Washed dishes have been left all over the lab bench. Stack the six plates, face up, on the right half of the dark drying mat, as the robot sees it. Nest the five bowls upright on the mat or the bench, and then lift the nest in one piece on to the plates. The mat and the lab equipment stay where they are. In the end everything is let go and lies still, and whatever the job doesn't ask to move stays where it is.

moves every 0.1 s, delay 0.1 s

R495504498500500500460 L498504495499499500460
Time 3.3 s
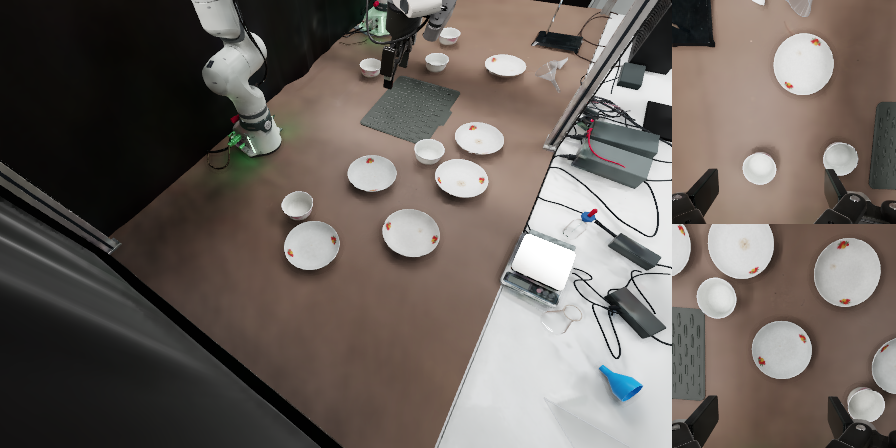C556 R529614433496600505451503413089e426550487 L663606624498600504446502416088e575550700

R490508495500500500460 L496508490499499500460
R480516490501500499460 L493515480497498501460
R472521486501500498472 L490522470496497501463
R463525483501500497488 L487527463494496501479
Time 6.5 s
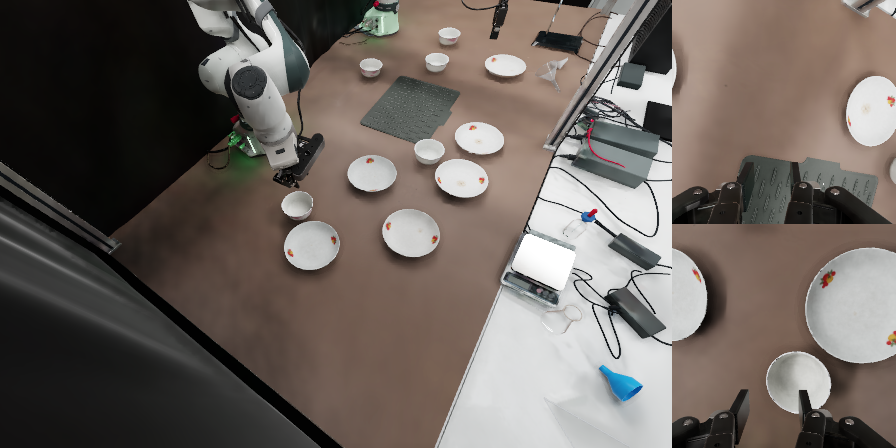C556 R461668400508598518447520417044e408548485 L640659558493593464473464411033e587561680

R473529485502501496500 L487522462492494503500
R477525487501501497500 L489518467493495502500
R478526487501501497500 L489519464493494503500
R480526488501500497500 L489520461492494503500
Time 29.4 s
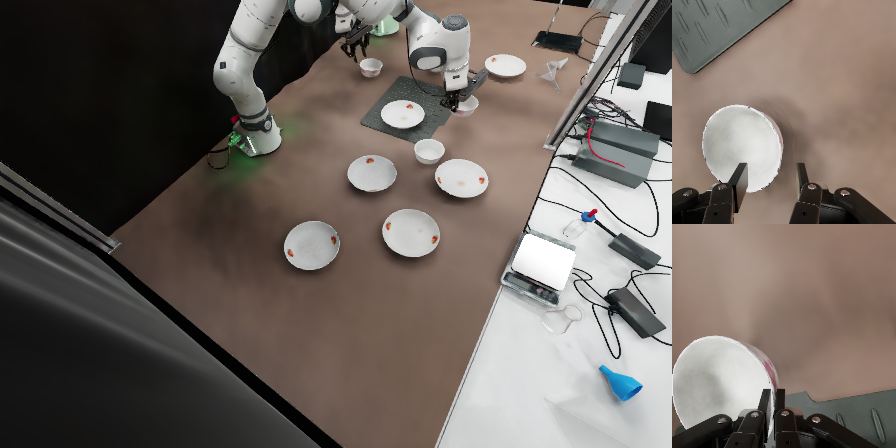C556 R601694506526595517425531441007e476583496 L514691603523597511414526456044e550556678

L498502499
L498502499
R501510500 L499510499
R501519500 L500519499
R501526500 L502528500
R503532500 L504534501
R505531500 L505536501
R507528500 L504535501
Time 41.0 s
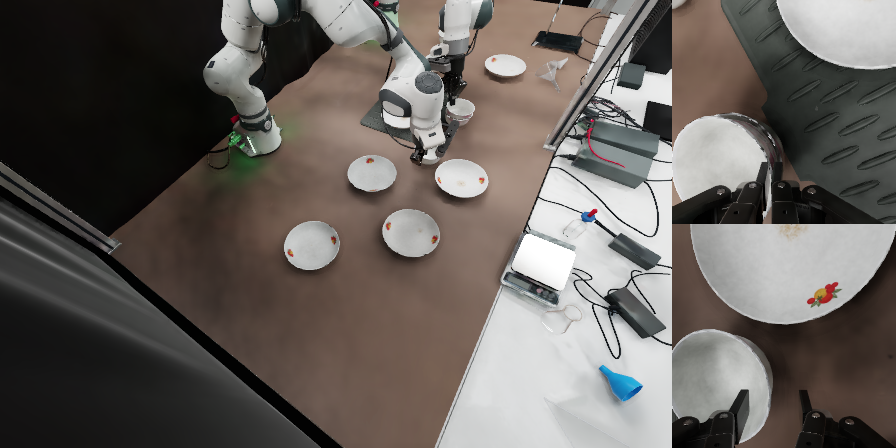C556 R563704452513597521447525419036e463573473 L602700522509595470457530585011e592593651

R507505500500500499472 L501503502501500500505
R505503500500500499488 L502499501
R500503500500500500495 L503496501
R499503500500500500495 L502496500
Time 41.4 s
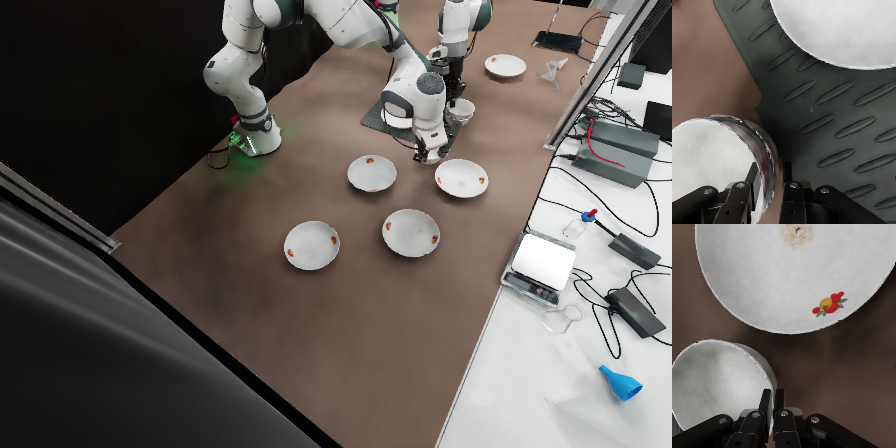C556 R565705452514597521447525419006e464574473 L602702522509595471457529585022e591593651

R499503500500500500495 L502496500
R499503500 L502496501
R499503500 L501497501
R499503500 L501498502
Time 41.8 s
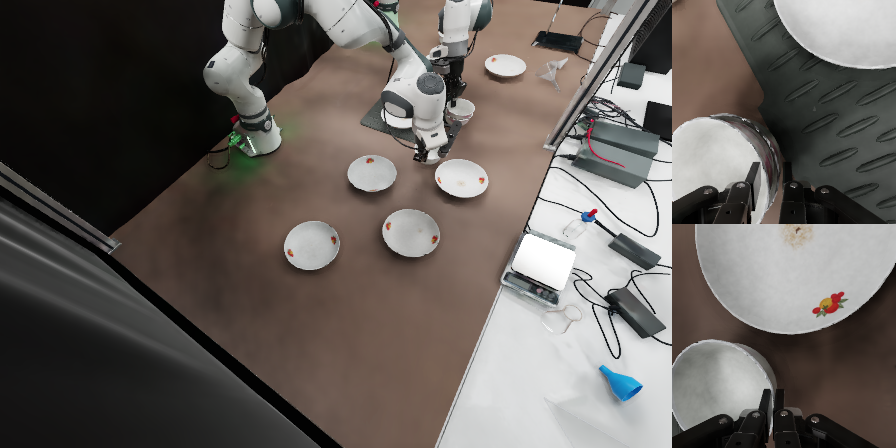C556 R565705452514597521447525419006e464574473 L602702522509595471457530585022e591593651

R499503500 L500499502
R499503500 L499492504
R499503499 L498486506
R499496499 L497474512
R499489499 L497465518
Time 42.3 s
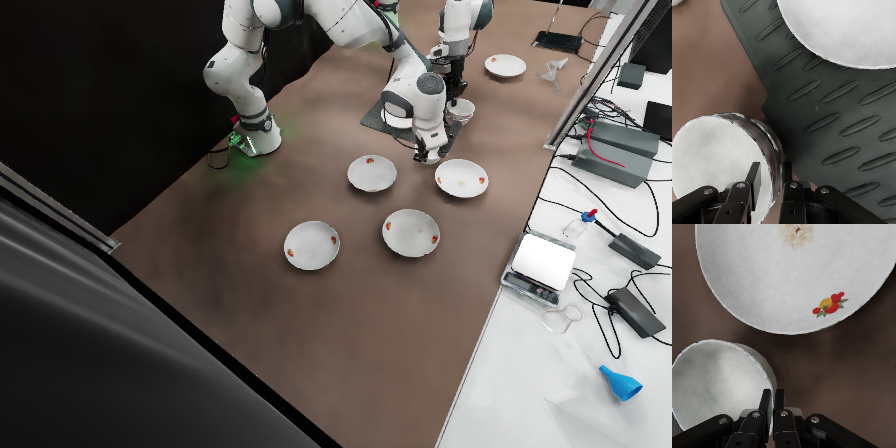C556 R565705452514597521447526419006e464574473 L603700521509595470457530585022e592592651

R500475501 L499457533504497502500
R501462503 L501453547507495504500
R502451509501502501495 L503462558509492506522
R502444514501503501496 L505472563509491507522
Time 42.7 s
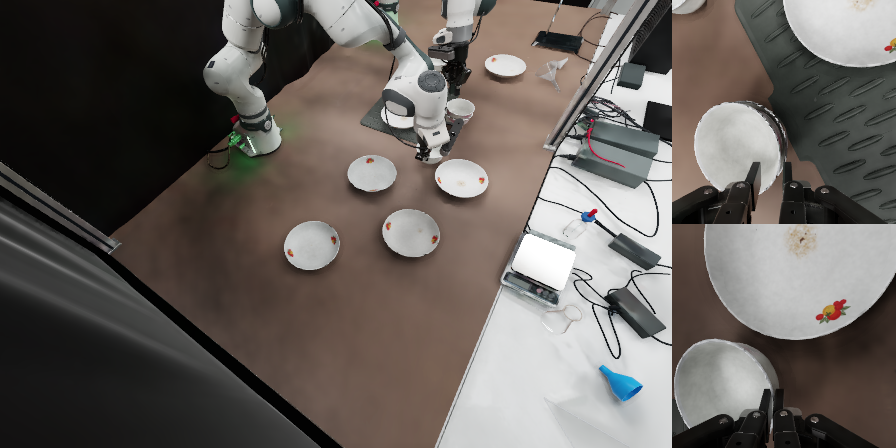C556 R567702452515597521448526419005e463573473 L604689526509596473454528584022e592585656

R502440518501505502496 L505482564510491507521
R499451515501504502496 L500491551507493506508
R500454519500505502496 L499495549507493507500
R502456522500506502496 L499497549508492508500
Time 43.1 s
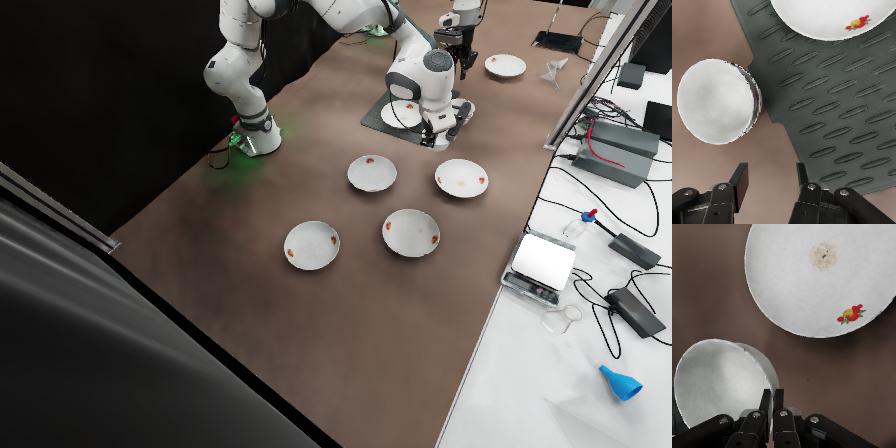C556 R571690456517596522446528421005e460569476 L608682540507598481446520582043e593576665

R506455526500507502496 L501496553509491509500
R504460522500506502496 L501495544507493507500
R506463526500506502496 L501494545507493507500
R509468528500507503496 L501495548507492508500
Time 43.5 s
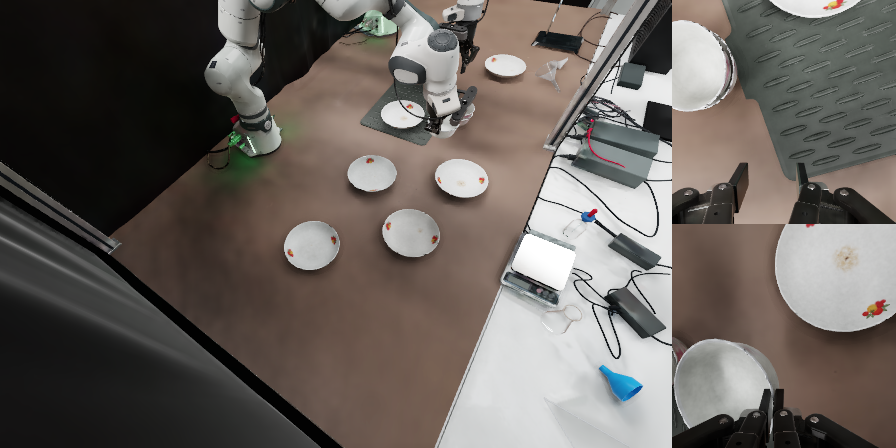C556 R575682463519596522442529424005e459567480 L611682552502599489439510578043e593571670

R512470533500508503496 L501495552508491509500
R509474527499506503496 L500495544506493507500
R511479528499506502496 L501495545506493507500
R513484528498507503496 L500495546507493508500
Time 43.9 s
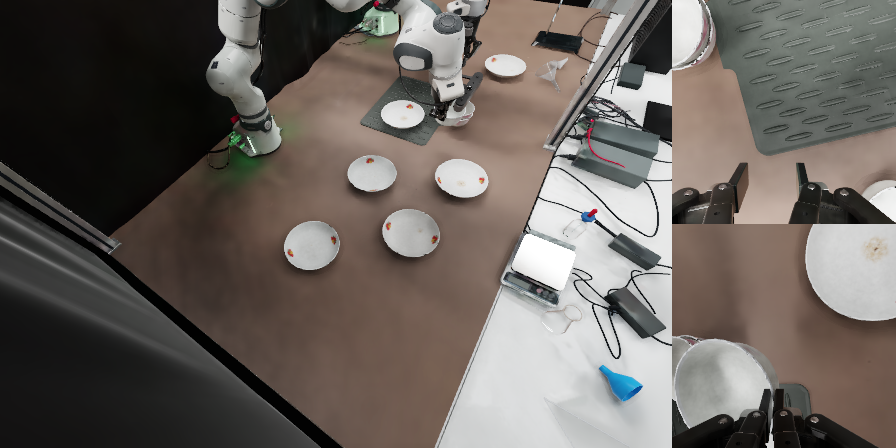C556 R580677474521595523437531429005e459567483 L614682564498600496432501573043e593568675

R516487531498508503496 L501496550508492509500
R515489524498506502496 L500495542506494508500
R519491525497506502496 L501495542505494507500
R521492525497507501496 L501495544505494508500
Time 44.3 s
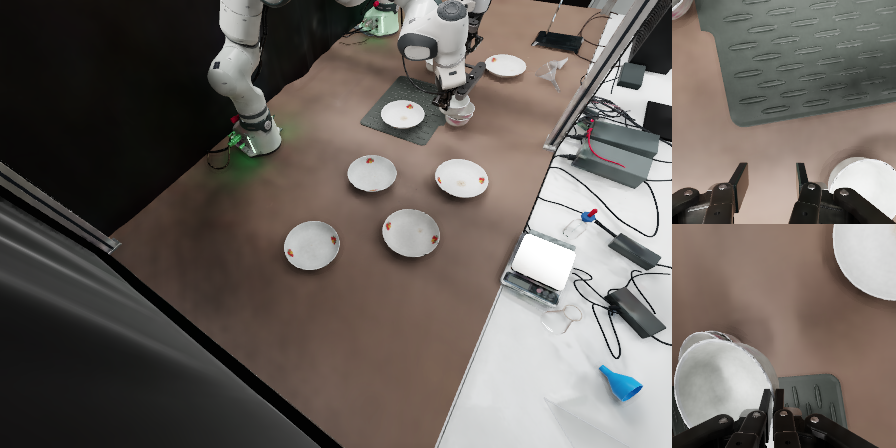C556 R585675485521595523433531433005e461567486 L617683575492600504426492567043e593565679

R525492528497508501496 L501496548506493508500
R522492523497506500496 L500495541505495507500
R523494523497506500496 L500498541504495507500
R523495521497506500496 L498500539504495507500
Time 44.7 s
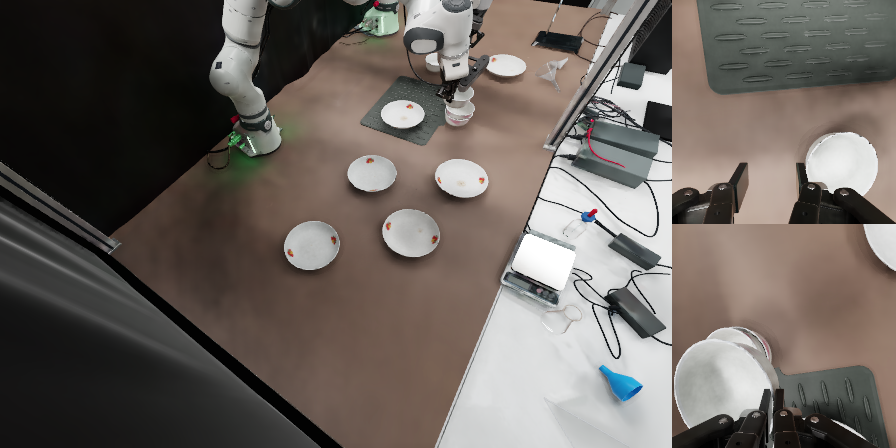C556 R591675495522595523429532437005e465570489 L620683587486599510422483560043e593563683

R522496519496506500496 L498501538503495507500
R518495512496505500496 L497500530502496505500
R514500506496504500496 L495503522501497504500
R510503499496504501496 L492506517500498504500
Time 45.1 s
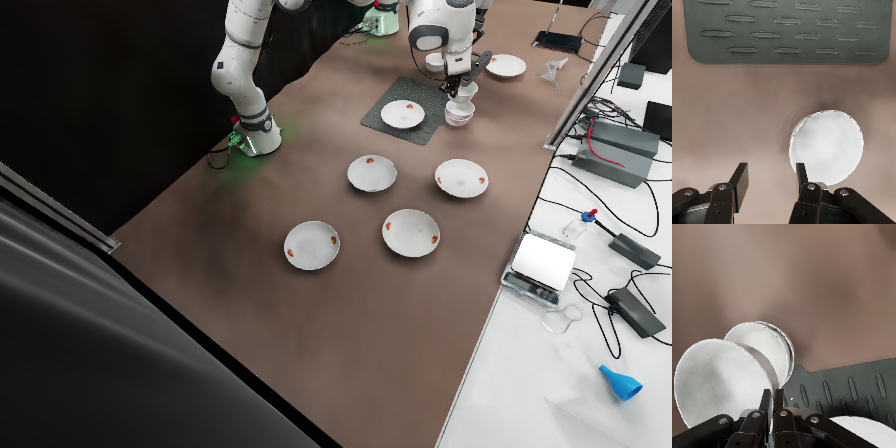C556 R596677504523595523427532440005e468573492 L622685596482597514419477555043e593562686

R507505495496504501496 L491507513500498504500
R506504494496503500496 L491507511499498504500
R506502495496503500496 L493506508499498503500
R505498495496502500496 L494504504498498503500
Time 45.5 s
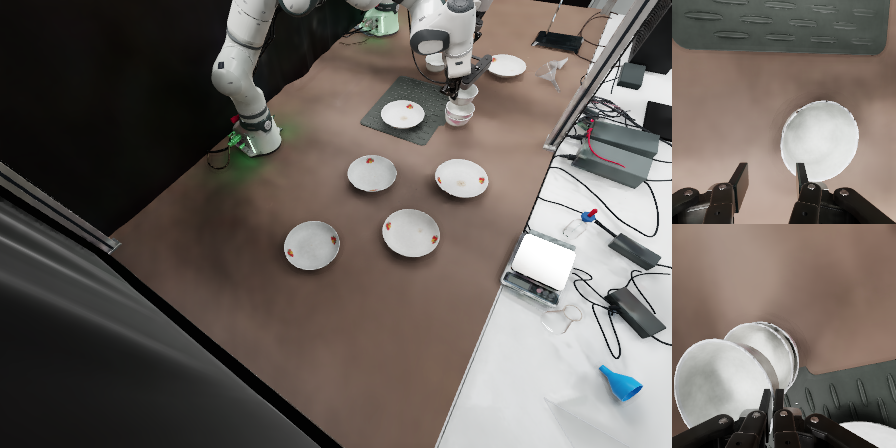C556 R598681505523595522425532441005e471576493 L621688601480597516419475553043e593562686

R504496494496502500496 L494504502497499503500
R503496493496502500496 L493505500497499502500
R502498493496502500496 L493507499497499502500
R502498493496502500496 L494508498496499502500
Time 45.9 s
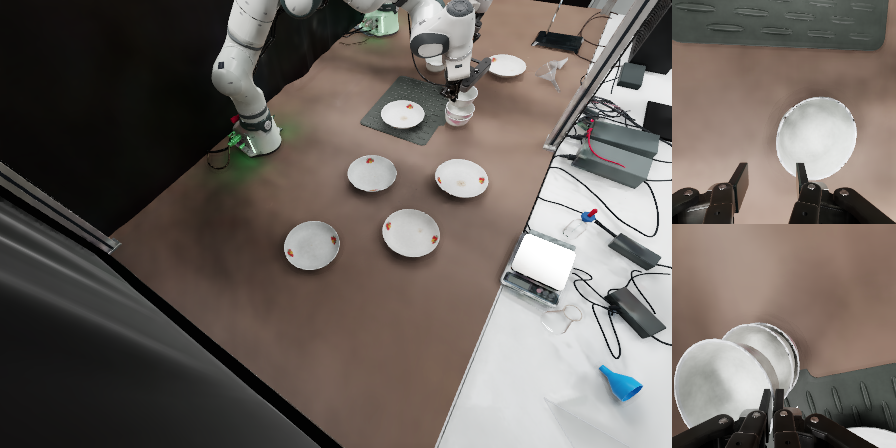C556 R598683506523595522425532442005e472577493 L620689602480596518419474553043e594562686

R502496493496502500496 L495507497496499502500
R501494493496502500496 L496505497496499502500
R501491493496501500496 L496503496496499502500
R501490493496501500496 L496503496496499502500
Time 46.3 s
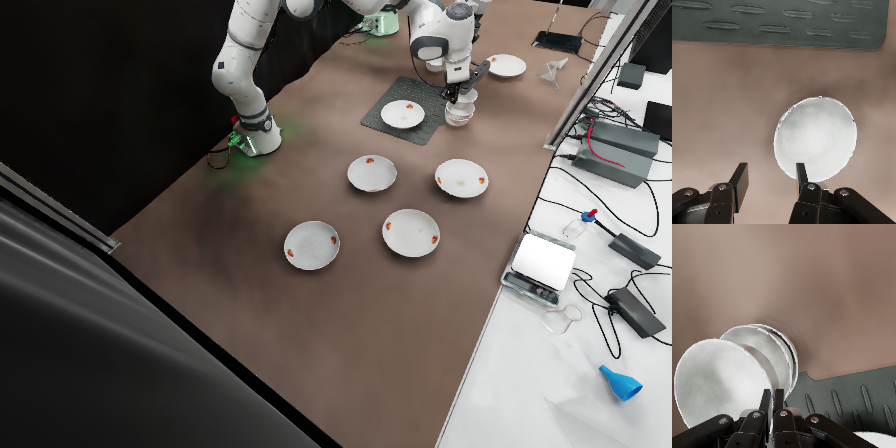C556 R598685506523595522425532442005e472578493 L620691603480596517419474553043e594562686

R501489493496501500496 L496502495496499502500
R501489493496501500496 L496502496496499502500
R500490494496501500496 L496502497497499502500
R499492496 L497500499
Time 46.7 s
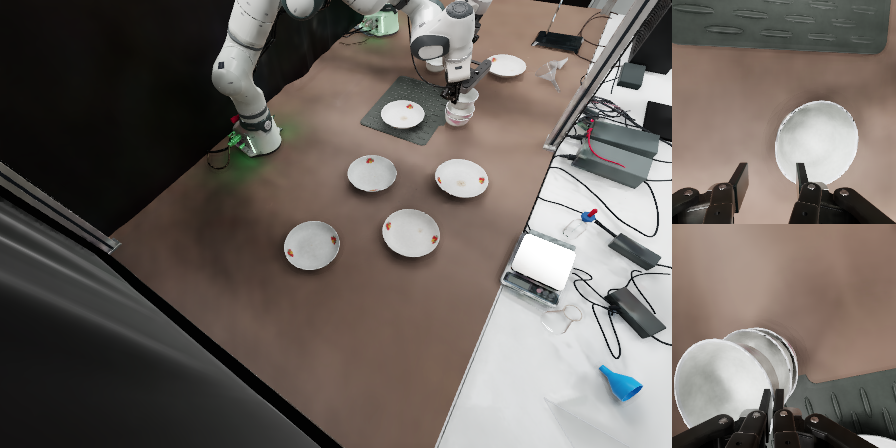C556 R599684505524595520425531442005e472578493 L619691602479597515419474552043e594562686

R497494498 L498499499
R495496499 L499498500
R495497500 L499497500
R495499500 L500498500
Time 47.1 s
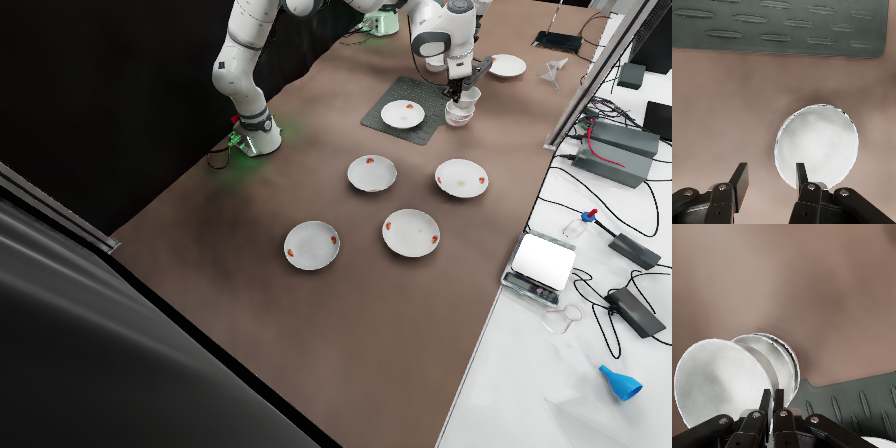C556 R600683504525595518425530441005e472578494 L619692602477596514419473552043e594562686

R495500500 L500498500
R496501500 L500498501
R497502500 L500498501
R497501500
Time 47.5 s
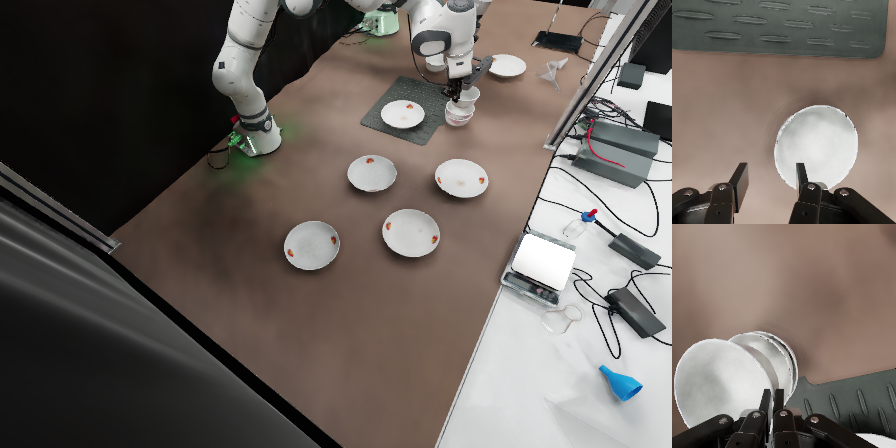C556 R599682504524596518425530441005e472577494 L619691601478597514419474553043e593561686

R498501500
hold
hold
hold
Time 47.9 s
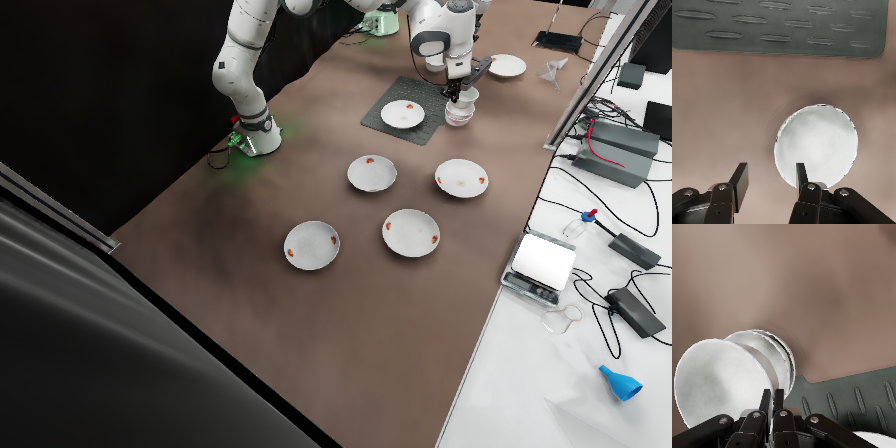C556 R598683504523596518425529441005e472577494 L619691602478597514419474553043e593561686

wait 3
R503510501501500497496 L498509500
R504520502502500495496 L495518500
R504528502502500495496 L493526501
R504533503503500496496 L493532500
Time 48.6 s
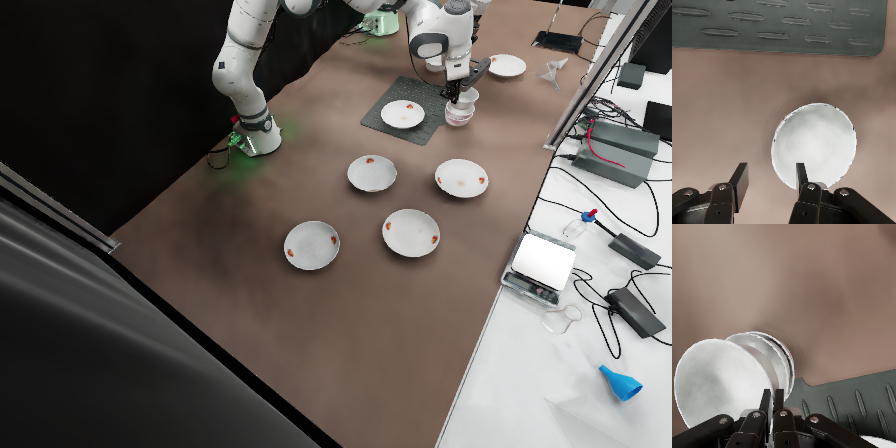C556 R598685503525595517425530442005e472577494 L618693603478596514419474553043e593561686

R505531504503499498496 L494535499
R507527503503499498496 L495536498
R508520503504499498496 L497532496
R508515503504499498496 L499527495
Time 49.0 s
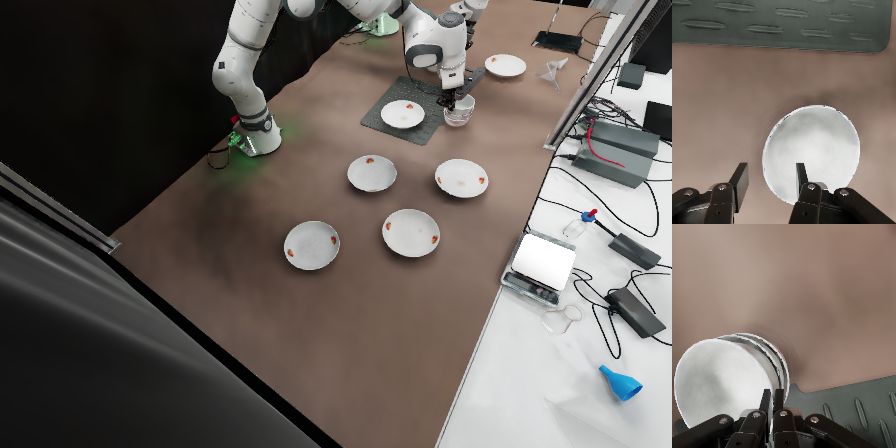C556 R597692504526595516425531442005e473579494 L615699604477596514419473553043e594562685

R508511503504499498496 L502521494
R507510503504499499496 L503517494
R507509503504499499496 L504514494
R507509503504499499496 L504512494
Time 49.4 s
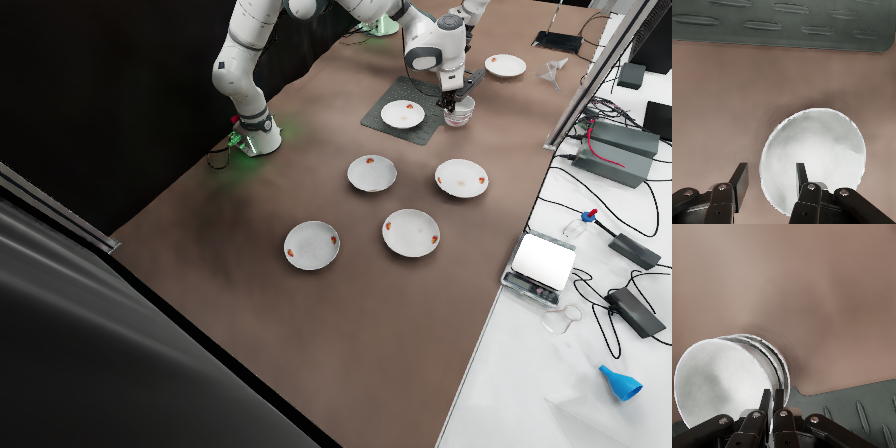C556 R598693504526595517425531442005e474579493 L614702605476596514420473553043e595564684

R507509503504499499496 L503512494
R507509503504499499496 L503512494
R507509502503499499518 L502511494501500498460
R506508502502499499518 L501508494501500499460
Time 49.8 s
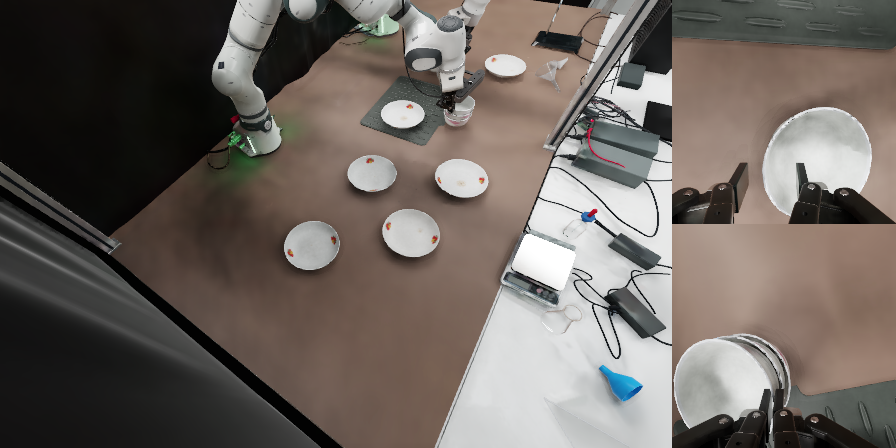C556 R598693504527595518425532442005e474580493 L615704605478597514419474553043e596564684

R505508502501500499518 L501504494500500500460
R505506502501500499507 L502500495500500500474
R505503501 L503498497500500500489
R505500501 L501498500500500500493
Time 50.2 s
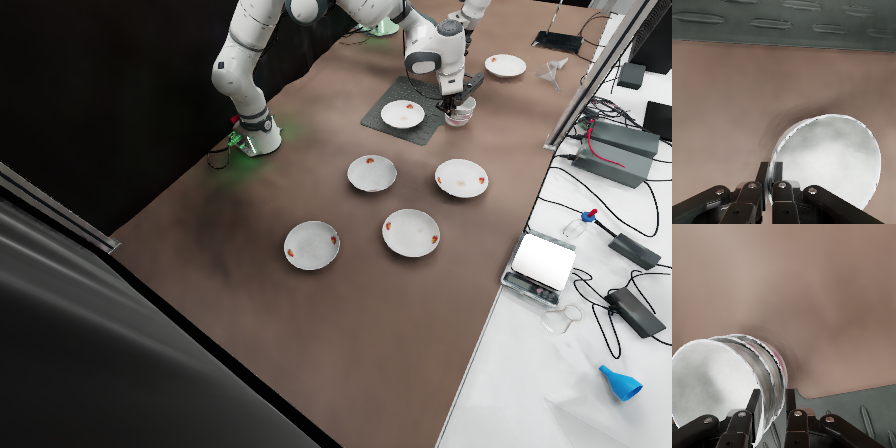C556 R598696504527594519426533442023e475581493 L615706603478597514419474553007e597566683

R504497501 L500499501501500500493
R502497501 L500499501501500501493
hold
hold
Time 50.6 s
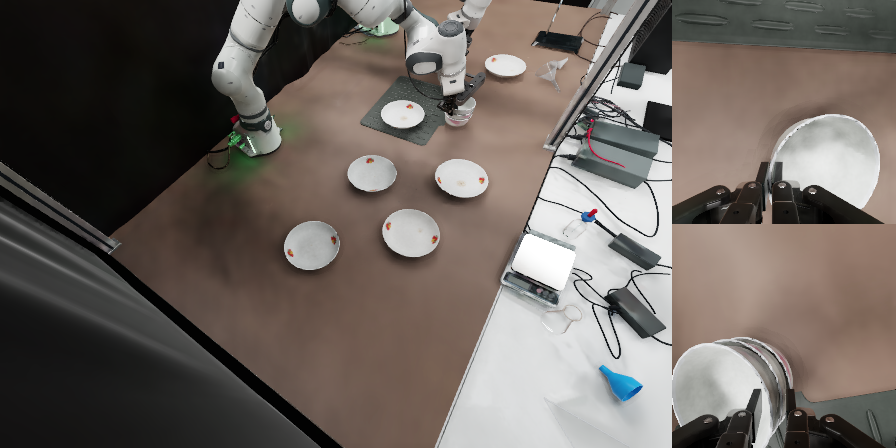C556 R600695504528594519426534442023e475582493 L615706603479597514419474553007e598566683

R498500500
R498500500
R496494498
R494487497
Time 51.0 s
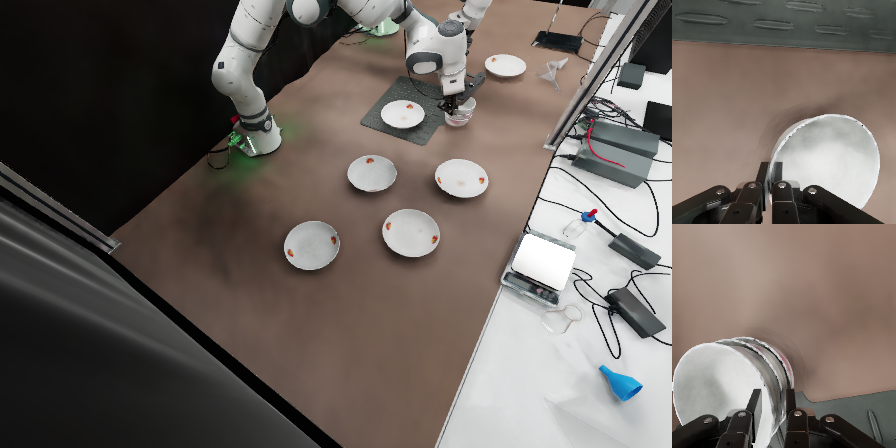C556 R600695504528594519426534442023e475582493 L615706603478596514419474552007e598566682

R490475493 L499490501
R486463489 L499480501
R479454477501499501500 L500464497499497500493
R471449467502499500500 L500448495499494500493
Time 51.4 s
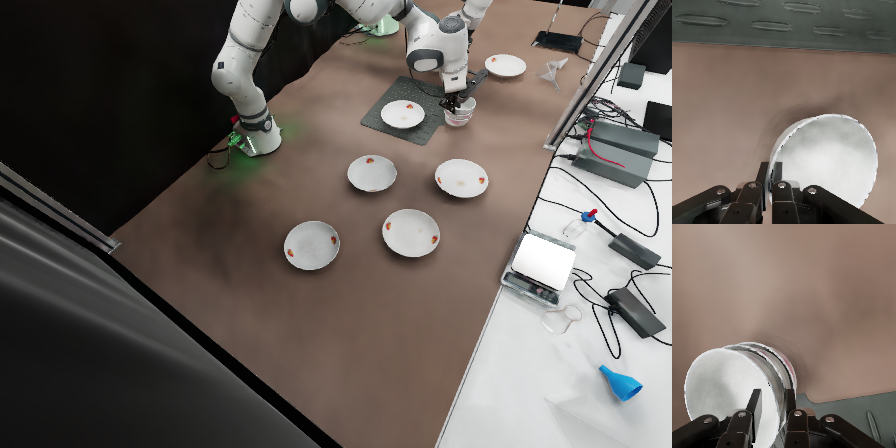C556 R601690502530594519426535442023e473580492 L615704602478596515419473553007e597566683

R467458458503499500512 L499441492499489500493
R465470454503499500512 L498440491499485500493
R466482454502498500511 L496444491499483500493
R472491468 L494457494499486500493
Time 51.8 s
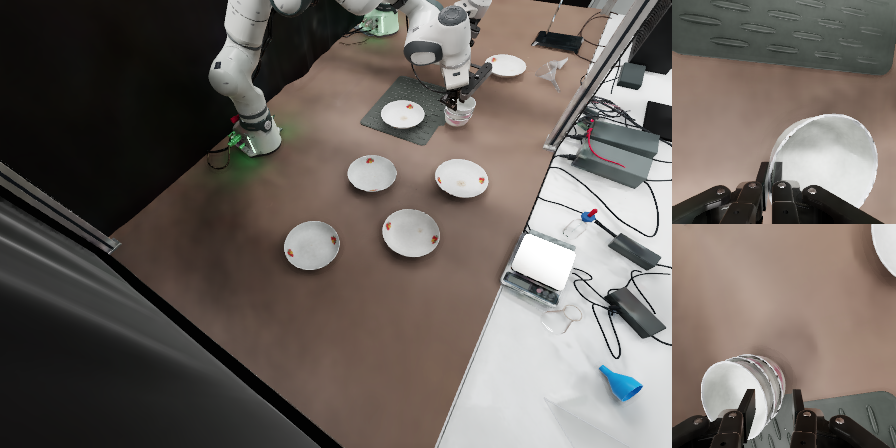C556 R597678489532592522428539443034e467573487 L617692598477596513415474545007e594563685

R474495470502499500500 L494462492499485501493
R475495470502499500500 L494464490499484501493
R474494464503499499500 L494462486499482502493
R476493469 L494467488499486502493
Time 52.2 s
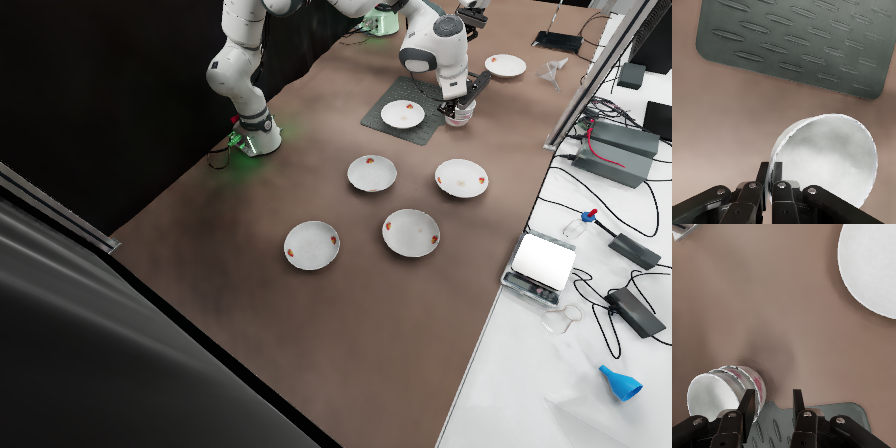C556 R593678478533591525429542443034e464571482 L617683595476597509409474532007e591560686

R475493467502499499500 L493468485499485502493
R475493467502498499500 L493470481499484502493
R474494464503498499500 L492470477499482502493
R476495471 L492474480499486501493
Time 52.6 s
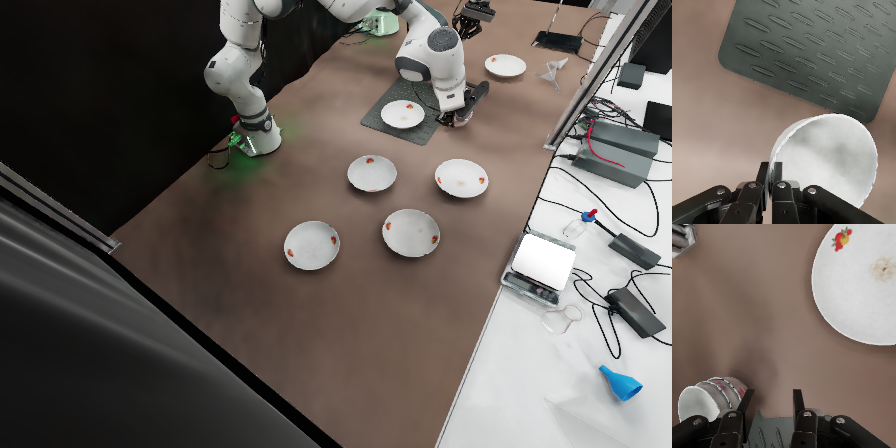C556 R589677466536589527431545443034e461570477 L617677590474596506405474518007e590560686

R476495469503499500500 L492477477498486502493
R477495469503499499500 L492480475498485502493
R476495465503498499500 L493481471498482503493
R479495472503498499500 L494485475498485503493
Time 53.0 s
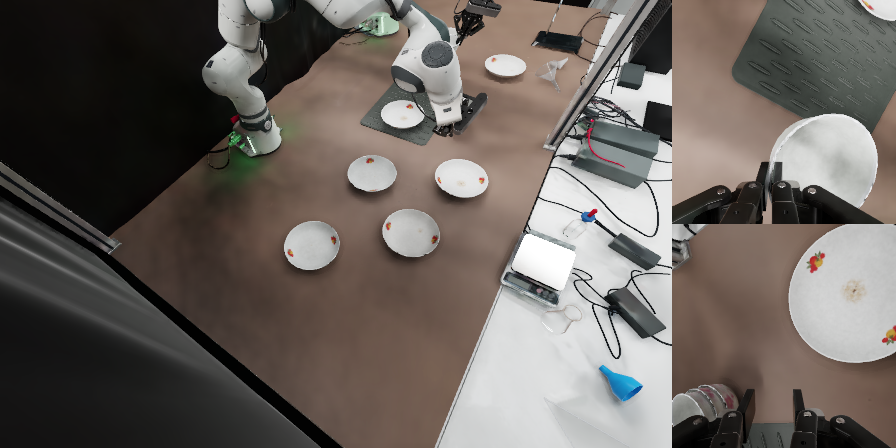C556 R586677454538588529432548444034e459569473 L617672584475597502403475505006e590560685

R479496470503499499500 L494488472498485503493
R481496469503499499500 L495491469498484503493
R481497465503498498500 L495491464498483504493
R484497472503498499500 L495492468497486504493
